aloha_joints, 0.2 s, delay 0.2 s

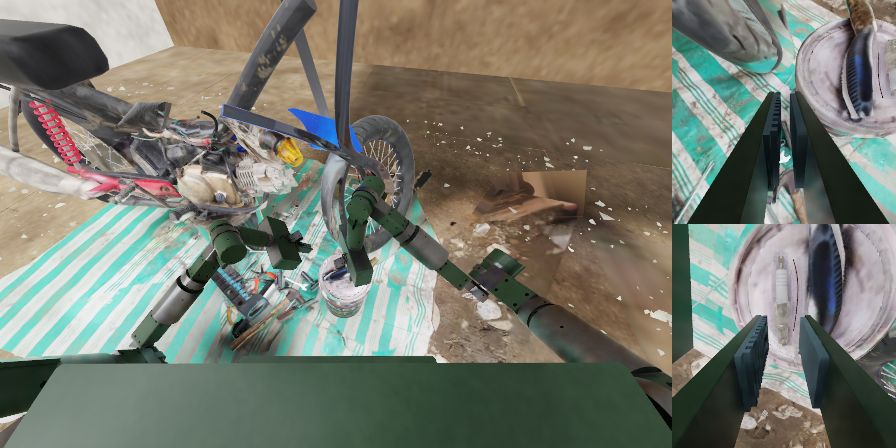R joints 148 -94 -141 -82 46 119 -43, 464 -46 283, 0 0 -100, 97 26 0, 21. L joints -103 -83 132 -118 -24 81 15, 549 96 293, 32 -58 -75, -90 -43 -5, 6. Torso joints 196. Base. Camera 141 2 911, 64 0 -77, 0 -100 0
[-1.790, -1.448, 2.305, -2.061, -0.414, 1.413, 0.254, 0.08, 2.577, -1.644, -2.453, -1.423, 0.799, 2.077, -0.749, 0.25, 0.196, 0.000, 0.000, 0.000]

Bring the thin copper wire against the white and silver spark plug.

done
